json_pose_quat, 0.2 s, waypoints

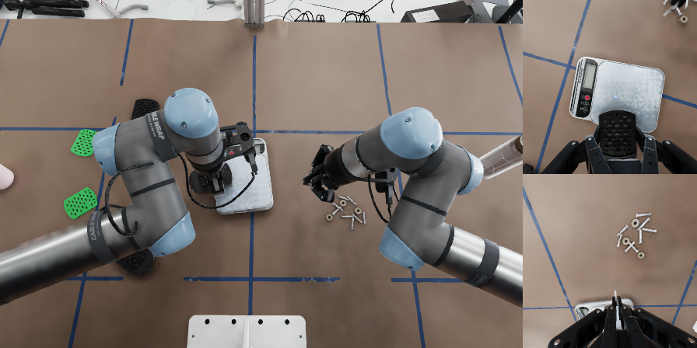R 420 -141 93, 6 38 -93, -100 7 -3, 6. L 442 85 60, 0 0 -100, -95 -30 0, 66. Camera 192 -21 786, 33 -1 -94, 0 -100 1
{"right": {"position": [0.420, -0.141, 0.093], "rotation": [0.152, -0.673, 0.714, 0.120], "gripper": 0.006}, "left": {"position": [0.442, 0.085, 0.060], "rotation": [0.000, 0.806, -0.592, 0.000], "gripper": 0.066}}

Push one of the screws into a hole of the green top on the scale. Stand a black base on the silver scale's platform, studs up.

{"right": {"position": [0.439, -0.131, 0.105], "rotation": [0.282, -0.533, 0.773, 0.199], "gripper": 0.000}, "left": {"position": [0.438, 0.010, 0.064], "rotation": [0.000, 0.620, -0.784, 0.000], "gripper": 0.050}}
